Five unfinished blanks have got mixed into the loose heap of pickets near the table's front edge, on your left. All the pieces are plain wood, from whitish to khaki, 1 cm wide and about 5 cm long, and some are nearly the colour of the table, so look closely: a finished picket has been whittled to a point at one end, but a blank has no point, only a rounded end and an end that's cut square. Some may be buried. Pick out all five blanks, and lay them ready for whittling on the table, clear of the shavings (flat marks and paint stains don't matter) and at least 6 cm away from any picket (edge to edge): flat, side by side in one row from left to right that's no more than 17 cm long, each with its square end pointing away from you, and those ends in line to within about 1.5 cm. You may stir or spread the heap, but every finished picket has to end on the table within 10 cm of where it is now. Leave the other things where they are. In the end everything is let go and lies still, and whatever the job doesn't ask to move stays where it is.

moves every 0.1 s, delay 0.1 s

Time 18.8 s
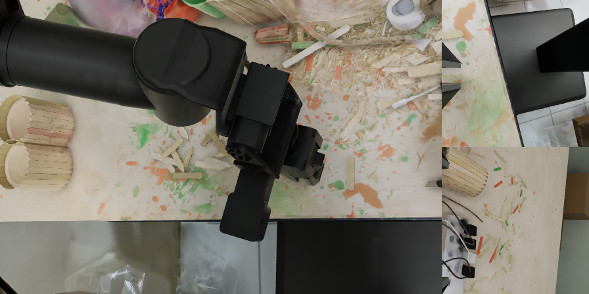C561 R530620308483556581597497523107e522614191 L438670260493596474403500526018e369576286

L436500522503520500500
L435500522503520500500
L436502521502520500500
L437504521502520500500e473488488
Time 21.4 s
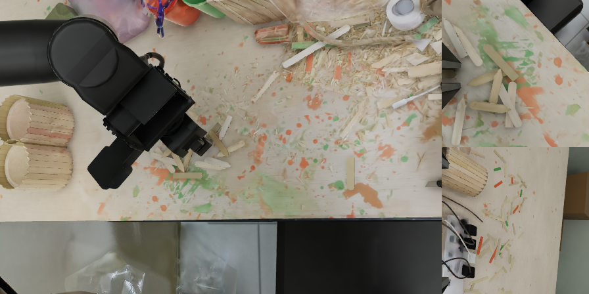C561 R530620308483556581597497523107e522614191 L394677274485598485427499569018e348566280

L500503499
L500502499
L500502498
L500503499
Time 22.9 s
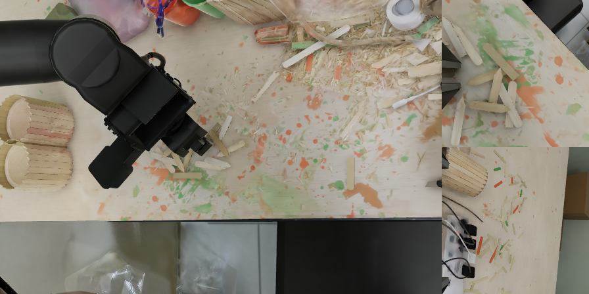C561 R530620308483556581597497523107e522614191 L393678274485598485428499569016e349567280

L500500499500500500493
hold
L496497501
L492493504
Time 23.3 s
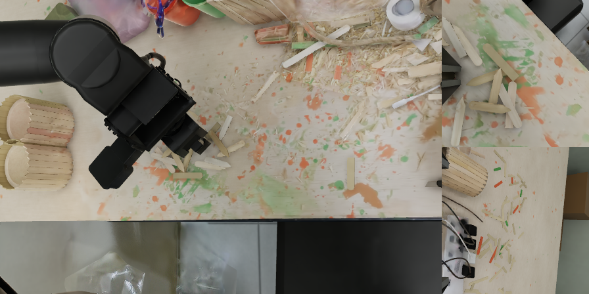C561 R530620308483556581597497523107e522614191 L393678274485598485428500569009e348566280

L489491506
L490492507
L491494505
L492489505
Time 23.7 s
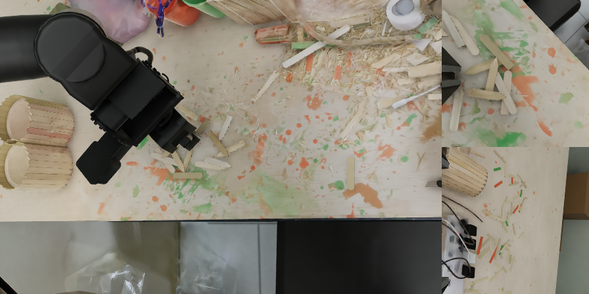C561 R530620308483556581597497523107e522614191 L390675275485598485428500569009e346564279

L493484504
L497489503
L500496502
hold
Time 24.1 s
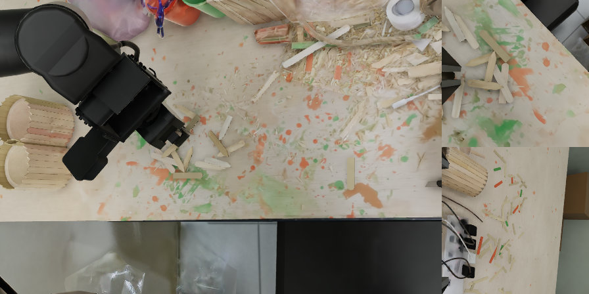C561 R530620308483556581597497523107e522614191 L388671276485598485428500569009e344561278

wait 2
L509497498500497499500
L517496495500494499500
L533498490500489500500
L547500485499486500500
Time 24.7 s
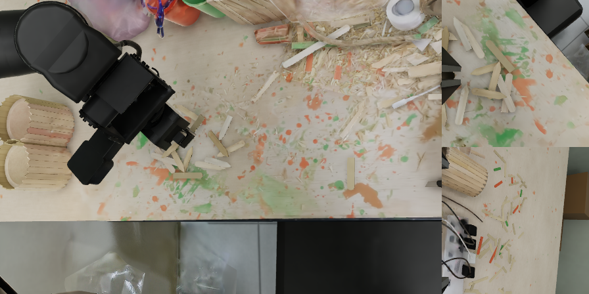C561 R530620308483556581597497523107e522614191 L392670275486598484423499563009e345562278

L554501482499485499500
L554501482500484499500
L554500480500483499500e516527501
L554500480499483499500e518530499
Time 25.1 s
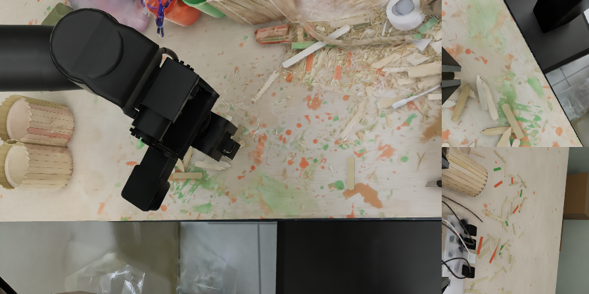C561 R530620308483556581597497523107e522614191 L413670269490598482410499543009e352569281

L556500479498484499500
L556500480499484499500
L555503480500484499500
L553506479499484499500
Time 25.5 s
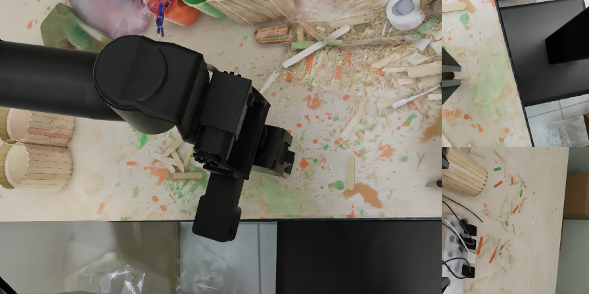C561 R530620308483556581597497523107e522614191 L434670261495598480402499519009e361580281

L541510483499488499500
L528514489499492499500e519524491
L513513495500496500500e509516492
L505511497
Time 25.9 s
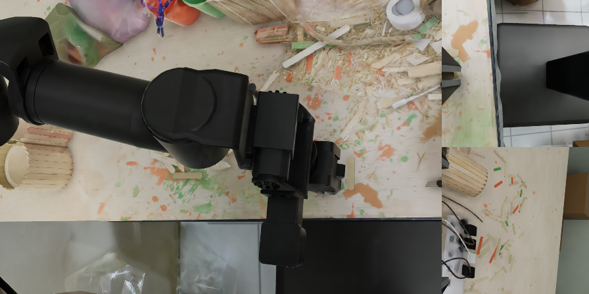C561 R530620308483556581597497523107e522614191 L448674255499598479400500504009e370589279

L501507500
L500505500
L500503499500500500509
L500502499500500500509
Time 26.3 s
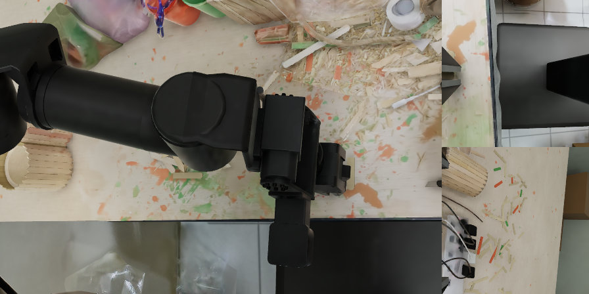C561 R530620308483556581597497523107e522614191 L449677255499598479400500503010e371591278

L500501499500501500507
hold
L501496500
L501490501
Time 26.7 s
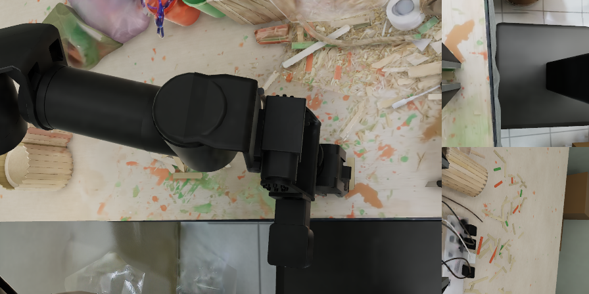C561 R530620308483556581597497523107e522614191 L449677255499598479400500503017e371591278

L501491501
L500496501
hold
hold
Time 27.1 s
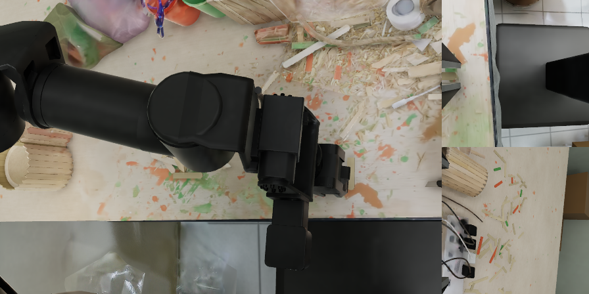C561 R530620308483556581597497523107e522614191 L449675255499598479400500504017e369590278

hold
L491492501500493500500
L483485502500487500500
L467487501500476499500
L455491501500467499500
L447497499499463500500
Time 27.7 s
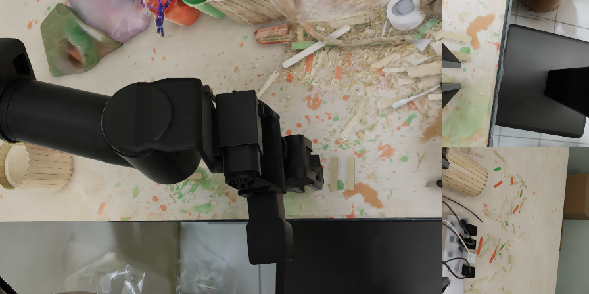C561 R530620308483556581597497523107e522614191 L439670257505598481403500477017e356589272

L448498499499462500500
L447499499499462500500
L447499499499462499500
L446500499499462500500e461479446
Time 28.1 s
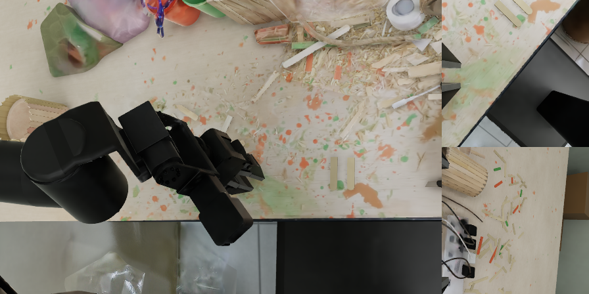C561 R530620308483556581597497523107e522614191 L418670258515598486430501429017e334584254

L446500500499462500500e468475450
L447501500500462500500
L447503502500463501500
L460505501500473501500
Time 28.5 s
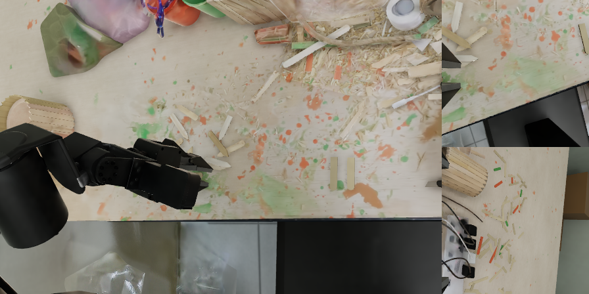C561 R530620308483556581597497523107e522614191 L396670259521598496478500402017e320574237

L472506502500482501500
L487504501500491500500
L494502501
hold
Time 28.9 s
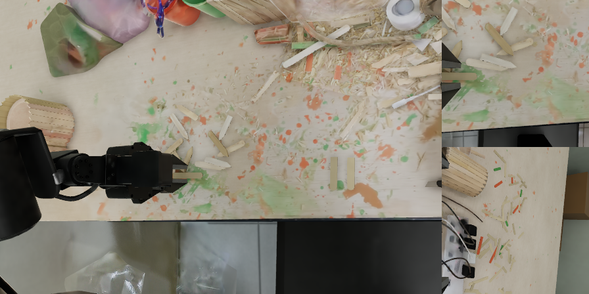C561 R530620308483556581597497523107e522614191 L387672260521598500500500400017e317567232

hold
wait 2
L502502500
L503504500
L505504499
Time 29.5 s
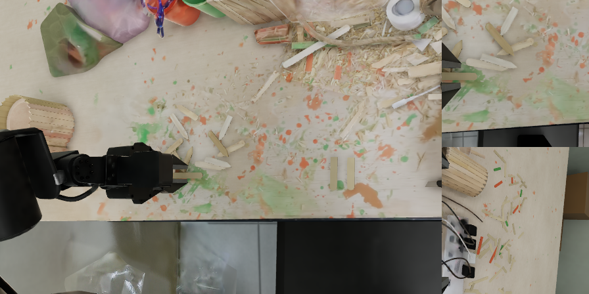C561 R530620308483556581597497523107e522614191 L387673260521598501501501400017e317568232

L504505499499501500500
L504504499
L504504499
L504504499
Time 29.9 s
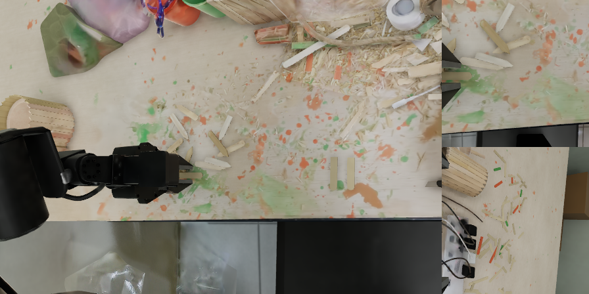C561 R530620308483556581597497523107e522614191 L388674260521598500500500400017e318570233

L504505499500501500500
L504505498
L503504498
L502503499
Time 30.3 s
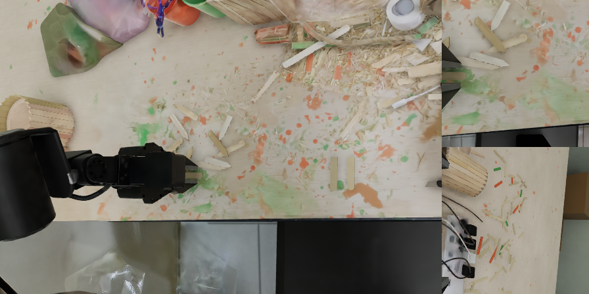C561 R530620308483556581597497523107e522614191 L390676260521598500499500400017e319572233

L501503499
L501504499
L501504499
L501503499
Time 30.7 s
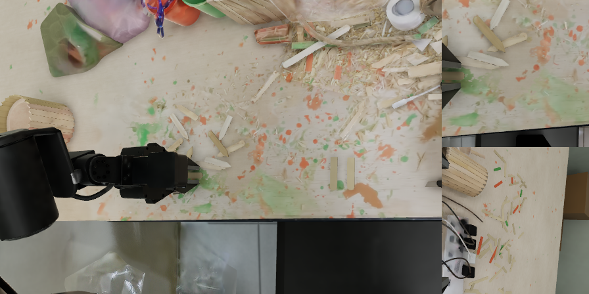C561 R530620308483556581597497523107e522614191 L390677260521598500500500400017e319572234

L501502499
L501502499
L501502499
L501503498
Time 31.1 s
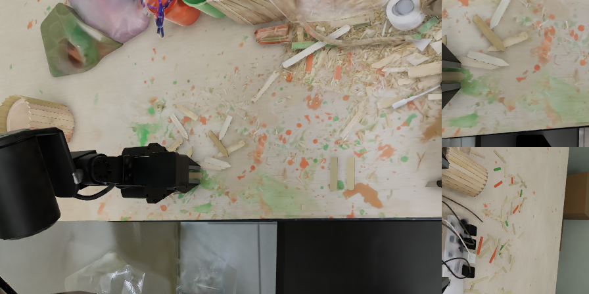C561 R530620308483556581597497523107e522614191 L390677260521598500500500400017e319573234

L501503499
L501502499
L500500500
hold
L500499500
hold
L500500500
hold
L500500500500500500489
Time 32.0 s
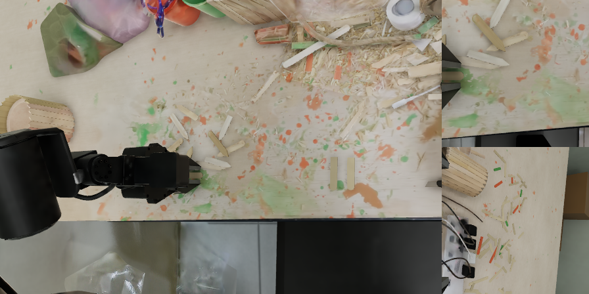C561 R530620308483556581597497523107e522614191 L390678260521598500499500400017e319573234

L500500500500500500490
L500500500500500500494
hold
L500497500
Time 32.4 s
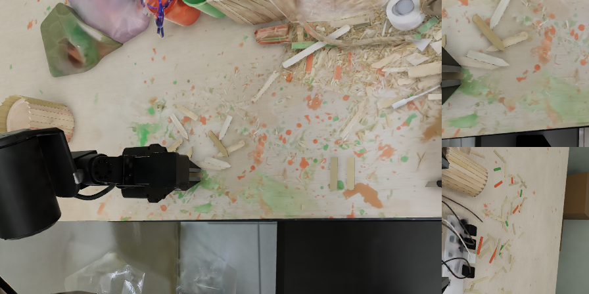C561 R530620308483556581597497523107e522614191 L390678260521598500499500400009e319573234

L500494500
L500484500
L500476501
L501483502
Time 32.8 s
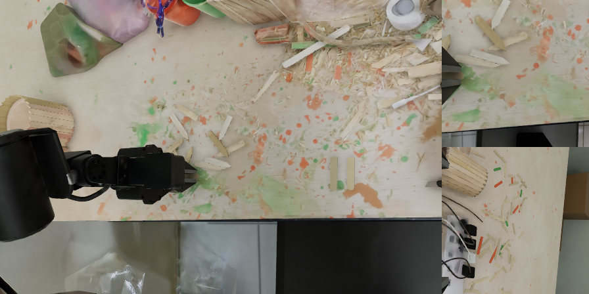C561 R530620308483556581597497523107e522614191 L389674259521598499499499400009e319571233

L501493502
hold
hold
hold
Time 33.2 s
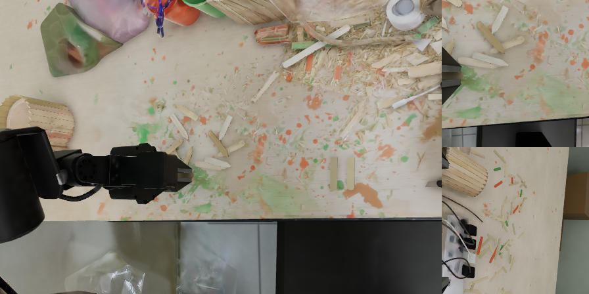C561 R530620308483556581597497523107e522614191 L390671260521598500499500400009e318569233

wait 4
L506499500501505500500
L513497500501510500500
L527498497500521500500
L536500496499529500500
L541501495499532499500
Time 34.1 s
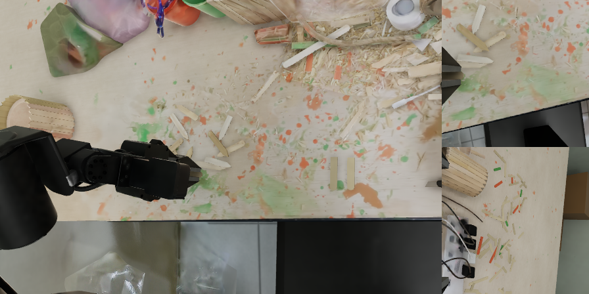C561 R530620308483556581597497523107e522614191 L396670260520598496477500403009e320574237

L539502497500532499500
L539502497500532500500
L539502498500532500500
L540501499501533500500
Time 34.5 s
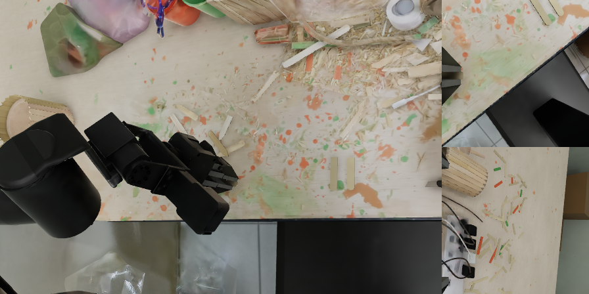C561 R530620308483556581597497523107e522614191 L412670258516598486436500423009e329583248

L538502500501533500500e532519531
L539502499500533500500e535518531
L539501500501532500500
L540503502501532499500
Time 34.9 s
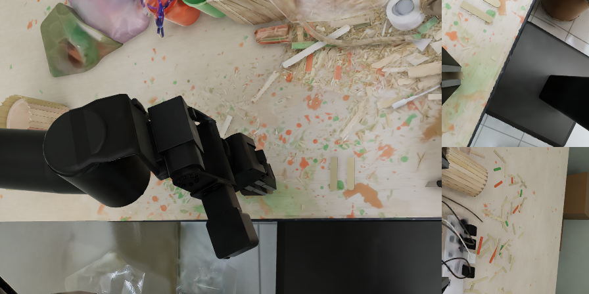C561 R530620308483556581597497523107e522614191 L428670256508598480408499462009e343590261

L538507500501532500500
L528513501501523501500
L519516500500516500500
L507515499500507500500
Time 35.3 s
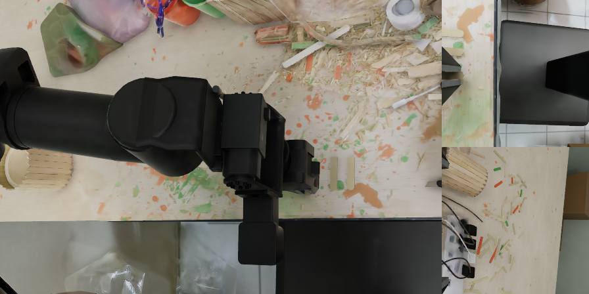C561 R530620308483556581597497523107e522614191 L442673256501598479400500499009e359593272

L502511500
L499508498
L500506498
L500504498499501500509
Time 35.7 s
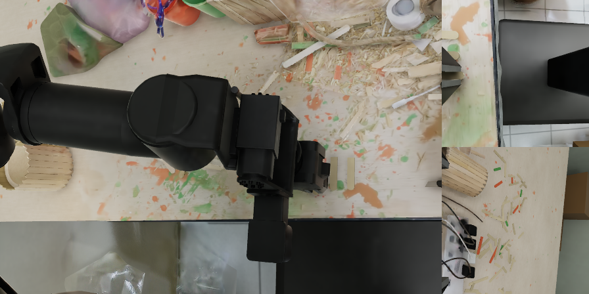C561 R530620308483556581597497523107e522614191 L443676256500598480400500502009e363593273

L500503498500501500509
L500501498500501500507
L501501498
L501495498
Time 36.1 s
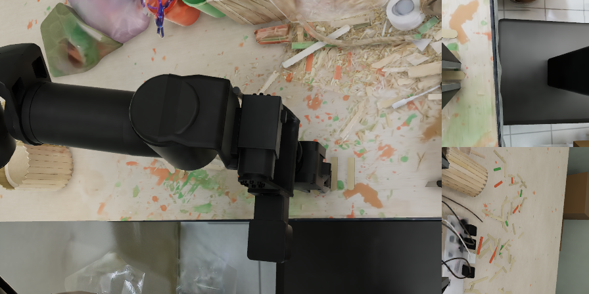C561 R530620308483556581597497523107e522614191 L443677256500598480400500503017e363594273

L500490498
L500492499
L500497501
hold
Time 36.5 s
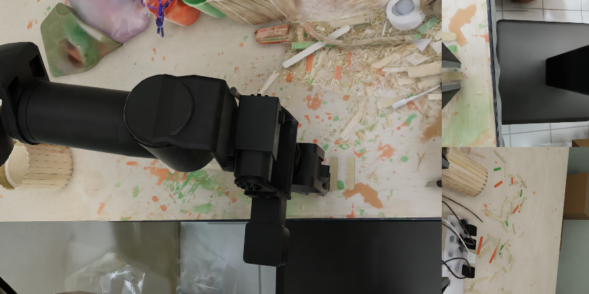C561 R530620308483556581597497523107e522614191 L443675255500598479400500504018e362593273

hold
L492493502502506500500
L484486503503512500500
L467488506504523500500
L454493508504532500500
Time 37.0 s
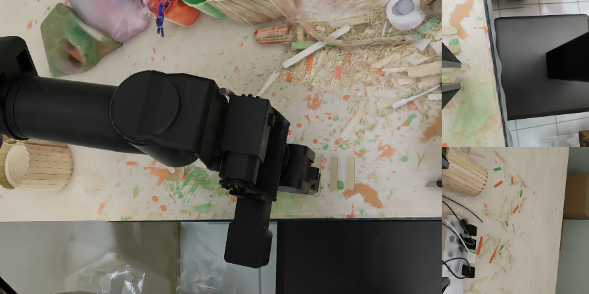C561 R530620308483556581597497523107e522614191 L438671256498598482401501517018e359589275

L447498510504535500500
L446500510504536499500
L445500510504537499500
L445500509503537499500
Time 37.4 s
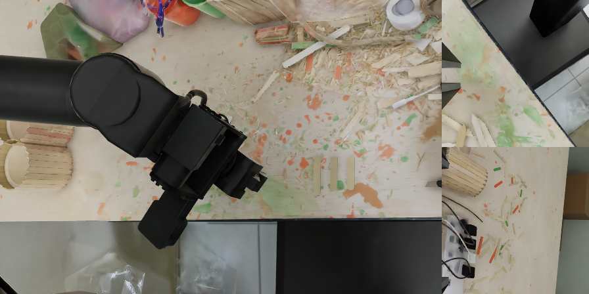C561 R530620308483556581597497523107e522614191 L418670260493599490423501564018e352578277

L446500509502536498500e477483490
L446500508502536498500e472486483
L448499508502535498500
L449498508501536497500
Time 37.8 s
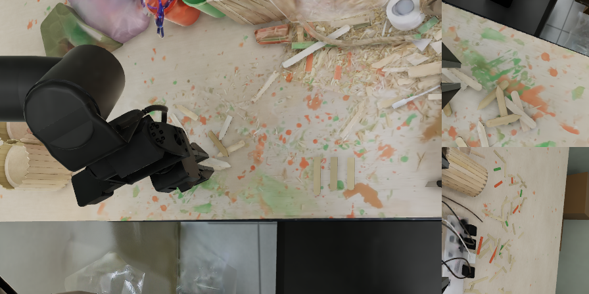C561 R530620308483556581597497523107e522614191 L396671264493600497467500595018e342570274

L448500506501536497500
L449502505501534497500e471456478
L458501500499528499500e478459484
L462502497498524499500e484464486
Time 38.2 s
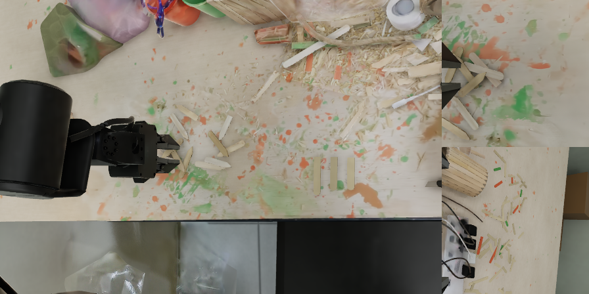C561 R530620308483556581597497523107e522614191 L381672269498600502507498600018e332560267

L469505497498519498500e489471489
L480504498499509500500
L489501499
L498500499
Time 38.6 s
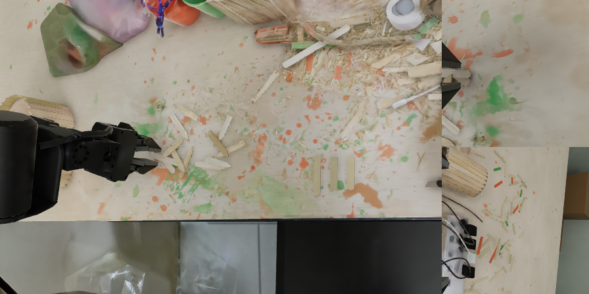C561 R530620308483556581597497523107e522614191 L372673269500600500528500596018e328550264

hold
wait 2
L498502500
L497504500
L496506500
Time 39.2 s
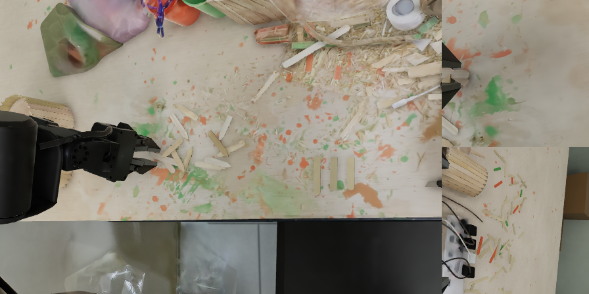C561 R530620308483556581597497523107e522614191 L371673269500600501528500596018e328550264

L496505500
L496504500
L496505501500501500500
L496505501
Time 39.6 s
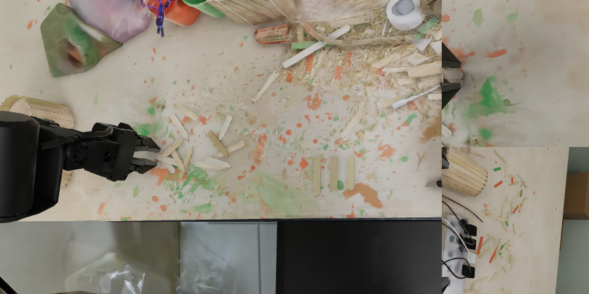C561 R530620308483556581597497523107e522614191 L370675269500600501528499596018e328551263

L496504500e497504496
L498504499e497504496
L499504500
L500503501
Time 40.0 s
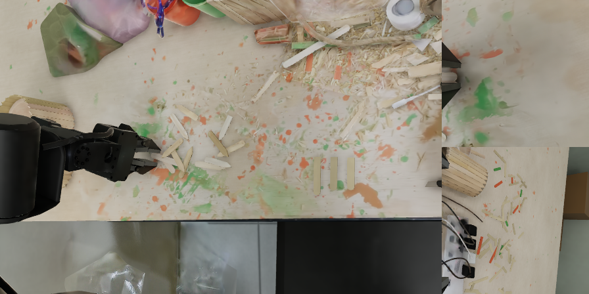C561 R530620308483556581597497523107e522614191 L369677269500600500529500596018e327552263

L500502502
L500502501
L500502501
L501502501
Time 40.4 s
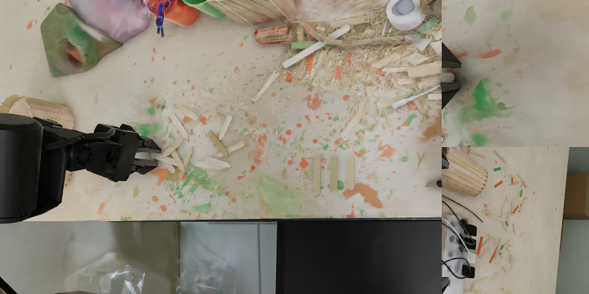C561 R530620308483556581597497523107e522614191 L369677269500600500529500596018e327553263

L501502502
L500502502
L500502501
L500502501
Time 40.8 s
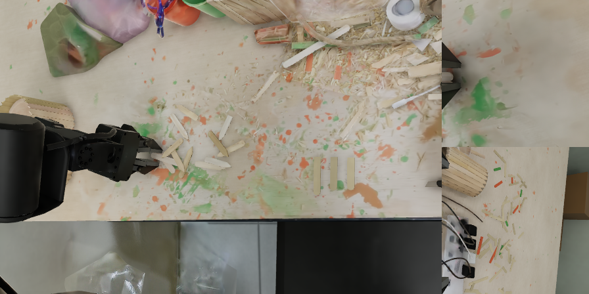C561 R530620308483556581597497523107e522614191 L369678269500600500529500596018e328553263

L501502501
L501502501
L500500500
hold
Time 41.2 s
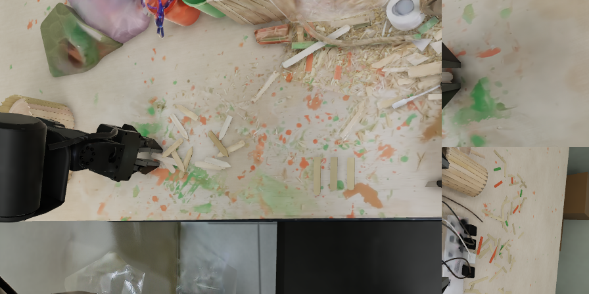C561 R530620308483556581597497523107e522614191 L369679269499600500529500596018e328553263

hold
hold
hold
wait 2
L500500500500500500489
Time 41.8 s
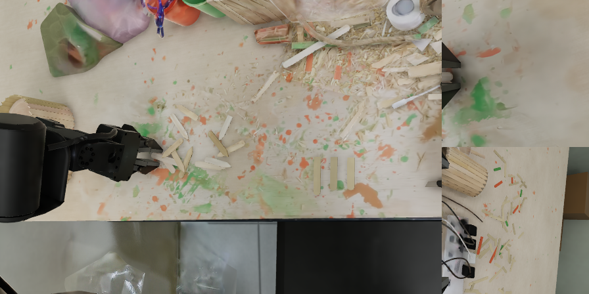C561 R530620308483556581597497523107e522614191 L369678269500600500529500596018e328553263

L500500500500500500489
L499500499499500500493
L499500498
L495497495
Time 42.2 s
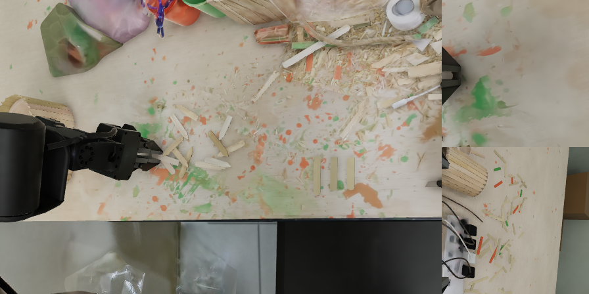C561 R530620308483556581597497523107e522614191 L369678269500600501529499596009e328553263

L491494492
L490492491
L491493493
L492494494
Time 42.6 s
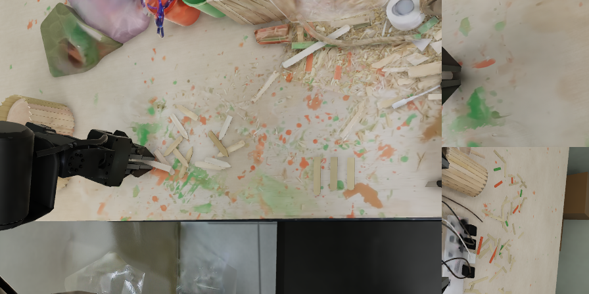C561 R530620308483556581597497523107e522614191 L366676266500600500529500596009e325551260

L495496497
L497491498
L497484497
L498488499
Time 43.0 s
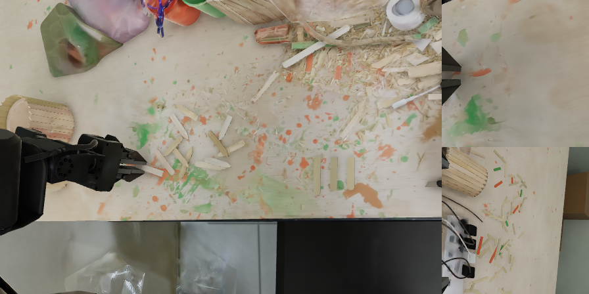C561 R530620308483556581597497523107e522614191 L364673264500600500529500596009e324548257

L499496501
hold
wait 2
L509498500500494500500
L517497499500488500500
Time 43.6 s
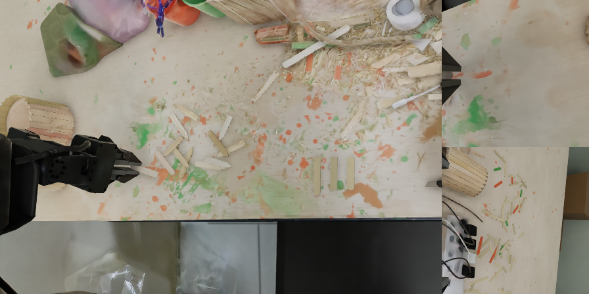C561 R530620308483556581597497523107e522614191 L363671264499600500527500596009e323547256

L533498499501481498500
L529499498500483499500
L534500498500481498500
L527500499501484499500
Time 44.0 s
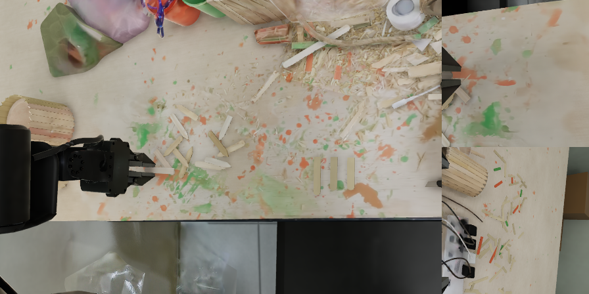C561 R530620308483556581597497523107e522614191 L373671262499600500502500600009e323556256

L532501500501482499500
L527500499500483500500
L536500499500479499500
L527500499500483499500
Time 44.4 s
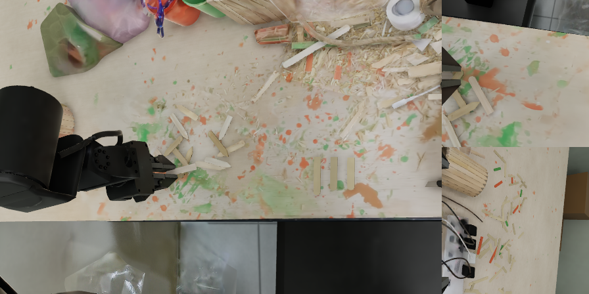C561 R530620308483556581597497523107e522614191 L384671261499600500475500597009e328566260

L536501499500478499500
L547500497500468500500
L555501495499464499500
L554502493499464500500
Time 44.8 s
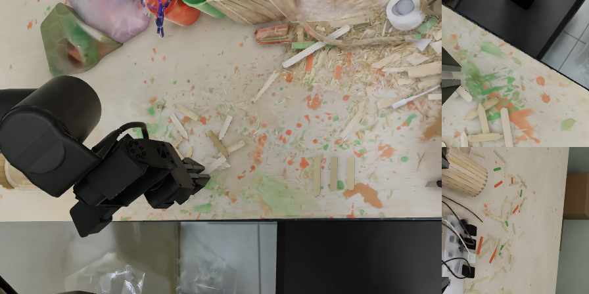C561 R530620308483556581597497523107e522614191 L400670259500600501440499580009e335574264

L554502492499464500500
L555501491499464499500e522540492
L555503490499464499500e525545486
L556506488499464498500
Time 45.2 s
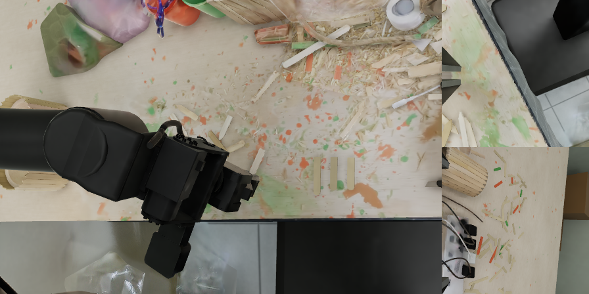C561 R530620308483556581597497523107e522614191 L421671257499600501407498537009e343588263

L542511490499474498500
L529514492499483499500
L513513498499491500500
L506509499
